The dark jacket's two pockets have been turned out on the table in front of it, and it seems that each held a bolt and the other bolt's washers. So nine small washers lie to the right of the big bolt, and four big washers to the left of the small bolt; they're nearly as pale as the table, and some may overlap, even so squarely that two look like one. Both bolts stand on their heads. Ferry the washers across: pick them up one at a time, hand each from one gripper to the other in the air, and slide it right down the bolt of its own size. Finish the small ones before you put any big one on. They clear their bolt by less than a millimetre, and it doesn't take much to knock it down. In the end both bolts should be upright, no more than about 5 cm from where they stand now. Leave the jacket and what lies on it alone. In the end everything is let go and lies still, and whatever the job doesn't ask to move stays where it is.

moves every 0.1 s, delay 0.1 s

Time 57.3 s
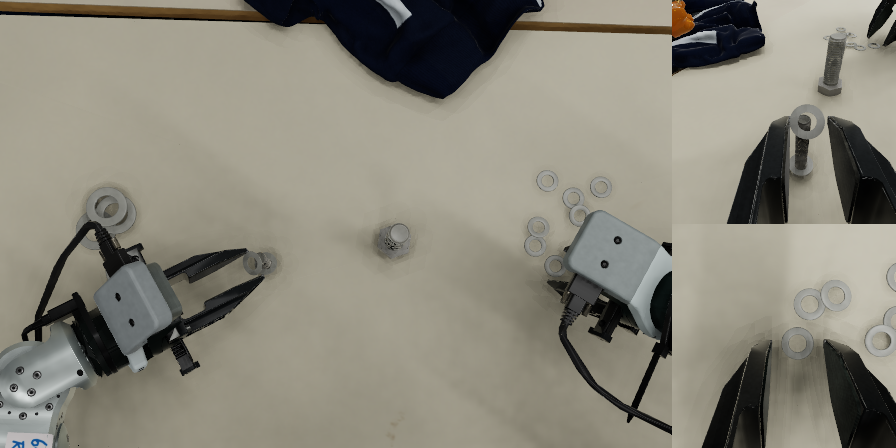C583 R548671262450582528550501587026e580624207 L483656262584525548550498413018e441646194

L505503502
L503504502
L503504502
L502503501
L501504500
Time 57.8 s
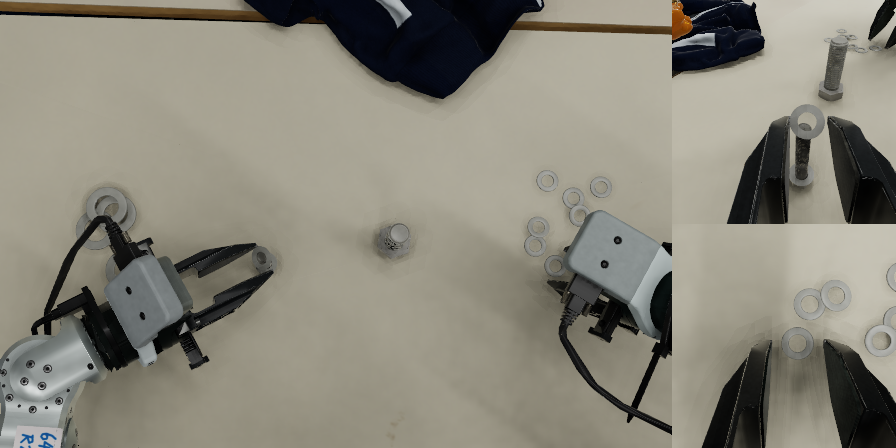C583 R548671262450582528550501587026e580624207 L484656263584525548550498413018e442647195

L500504500
L500504500
L500504500
L500504500
L500503500
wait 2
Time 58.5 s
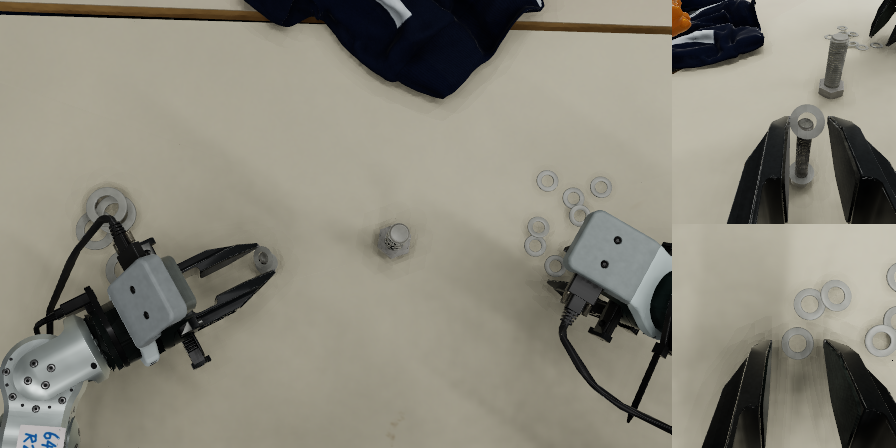C583 R548671262450582528550501587026e580624207 L484657263584526547550498413018e442647195

hold
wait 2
L500501500499500504490
L500502500498500507490
L500502500495501512490
L500502500492501516490
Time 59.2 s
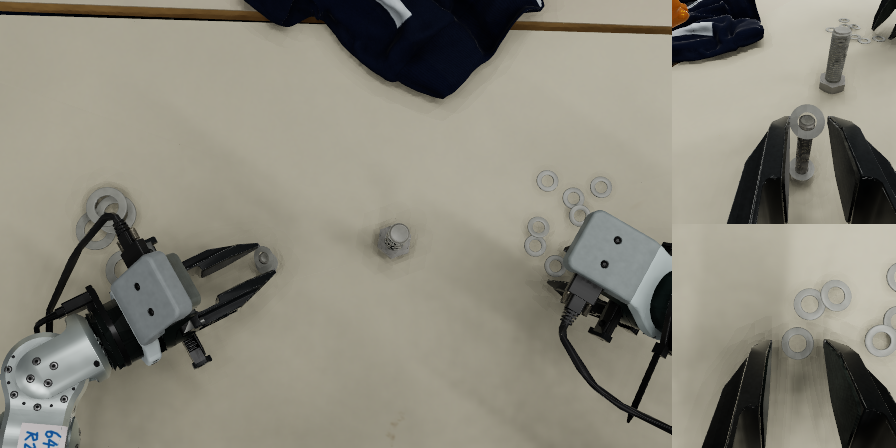C583 R548671262450582528550501587026e580624207 L484658263582533546550498413018e441645197

L499503499490500519490
L500503498490500519490
L498503498490499519490
L498503498489499520490
L496503498489499520490
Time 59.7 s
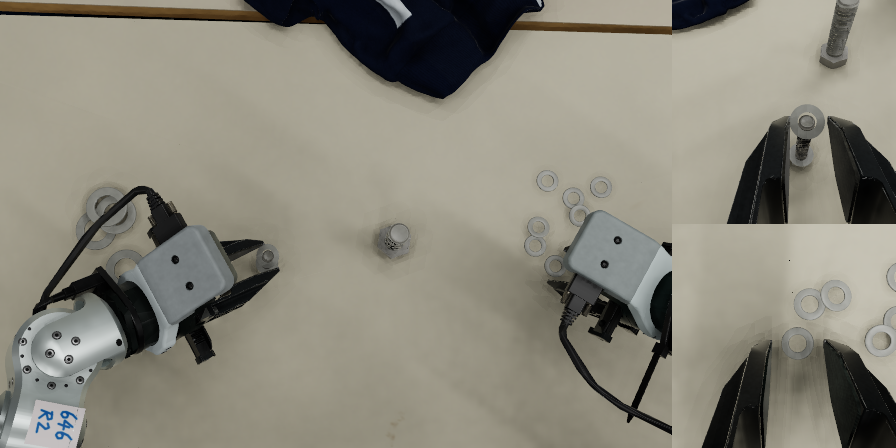C583 R548671262450582528550501587026e580624207 L485657263570560538549498413018e438639206

L495503498489499520490
L495505498490499517490
L495505498492499515490
L495505499495498509490
L494503501498498505490
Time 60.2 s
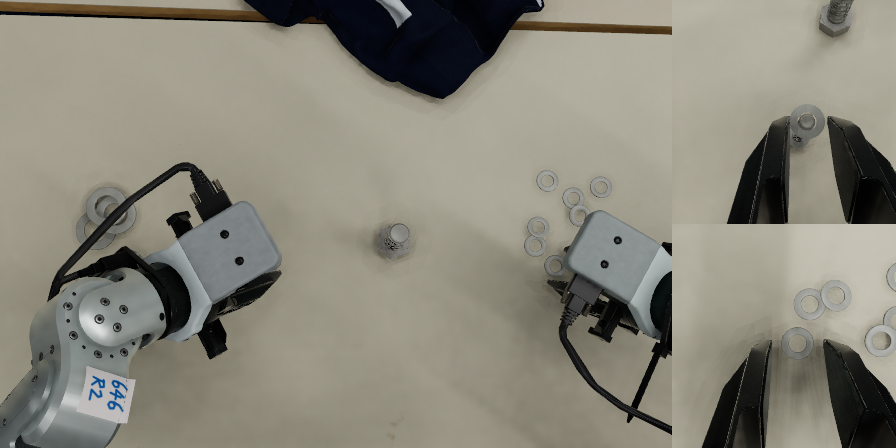C583 R548671262450582528550501587026e580624207 L485659262554580528549498413018e439633217

L495501502
L496499503
L496498504
L496497504
L498498503
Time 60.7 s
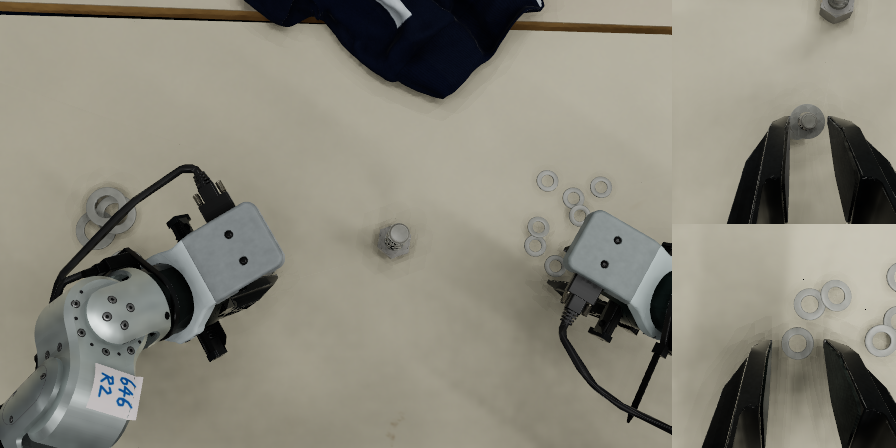C583 R548671262450582528550501587026e580624207 L484659262553580528549498413018e439632217

L499498503
L499498502
hold
hold
hold
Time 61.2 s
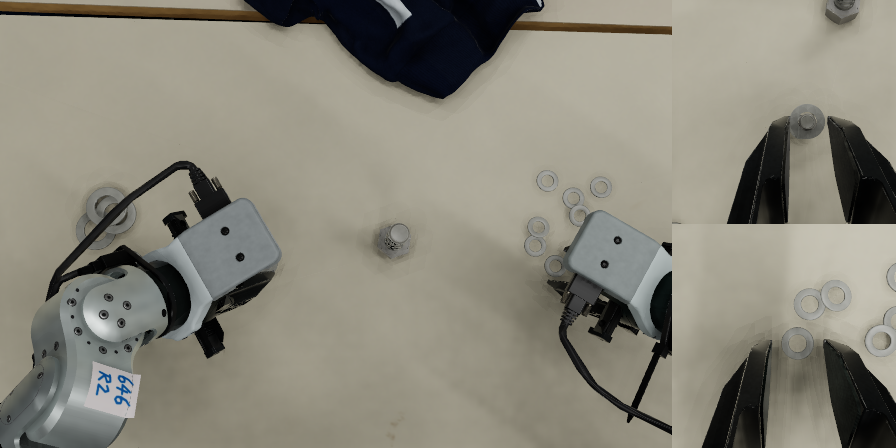C583 R547671262450582528550501587026e580625207 L484659263552580529550498414018e439632217

hold
R500502500 L500503500
R500504500 L500506500
R500505500 L500511500
R501506500 L500515499
R501505500 L501517499
R501505500 L501517500
R501503500 L501515500
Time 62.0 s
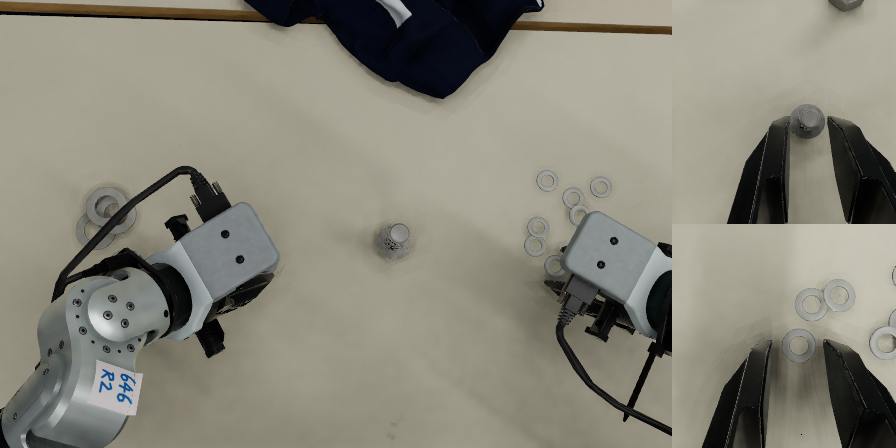C583 R547673262449582528550501587026e579625207 L483664263553580529550498413018e439634215

R501502499 L501514499
R501502499 L502511499
R501502499 L502510499
R501502499499500499474 L502506499499500499514
R501502499499500499474 L502504498499500499508
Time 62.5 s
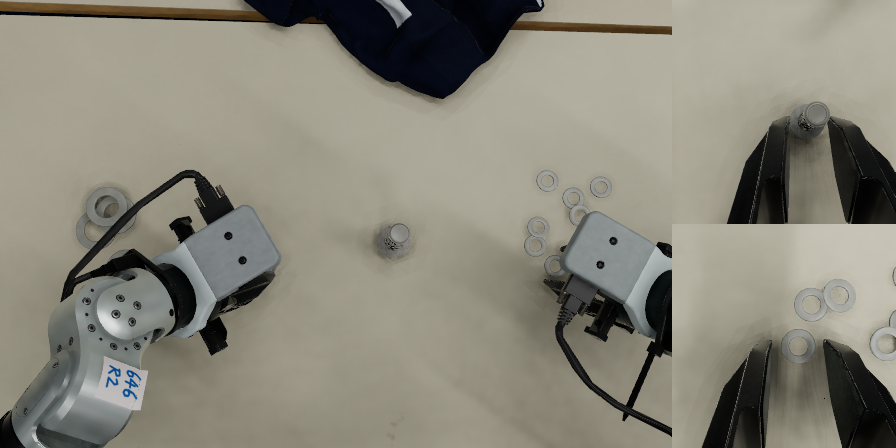C583 R547673263450582529550500587018e579625207 L483668263553580529550498414023e439636214

R500502499499500500482 L502503498499500499505
R500502499499500500482 L502502498
R500501499499500500482 L502502499
L502502499
L502502499
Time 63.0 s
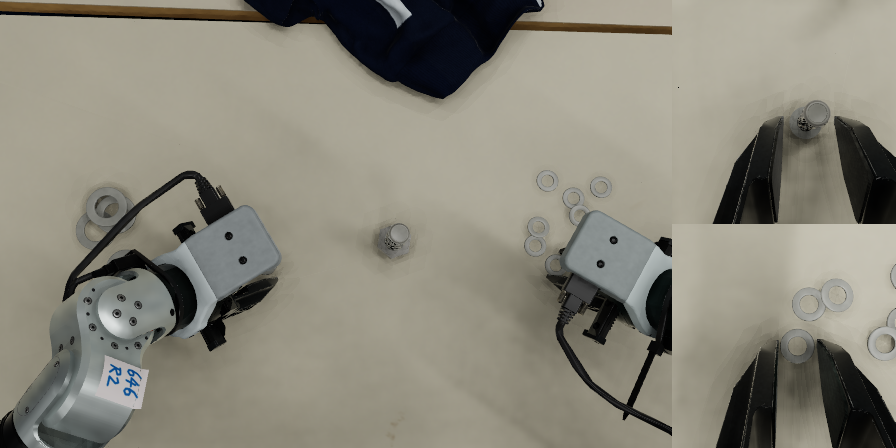C583 R547673263450582528549500587018e579625207 L483668263553580528550497414026e439636214

R499495500 L498496497
R498489502 L495491495
R497480502502499503490 L493486495498500497500
R495471503507497506490 L494484495495500493500
R493465503511496511490 L495481496491500487500
